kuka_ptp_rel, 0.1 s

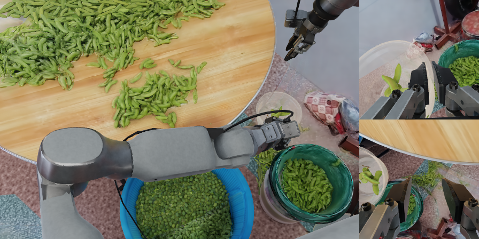R joints 68 52 -138 63 76 -15 -63, 574 -410 114, 11 18 -98, 85 -52 -1, 39. L joints 161 90 -99 -89 -66 15 -9, 383 -359 13, 19 -80 -57, -95 -1 -30, 8. Camera 111 80 830, 44 -15 -89, -31 -95 0

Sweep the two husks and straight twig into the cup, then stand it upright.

R: PTP_REL {A1 -0.41, A2 -0.12, A3 -0.14, A4 -1.59, A5 -0.25, A6 0.77, A7 -1.28}
R: GRIP(39.9)
L: PTP_REL {A1 -1.29, A2 -0.51, A3 -0.82, A4 -1.25, A5 -1.17, A6 1.01, A7 -0.03}
L: GRIP(0.0)
